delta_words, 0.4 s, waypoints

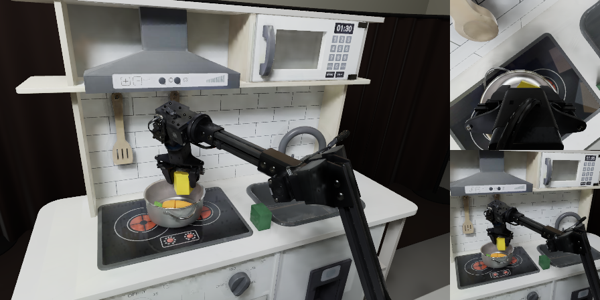R -75 281 526, 10 94 33, 97 -1 -26, 38. Camera 355, 2 38 93, 100 -4 0

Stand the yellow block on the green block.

R right 31 up 29 near 18 ccw 7 close 38
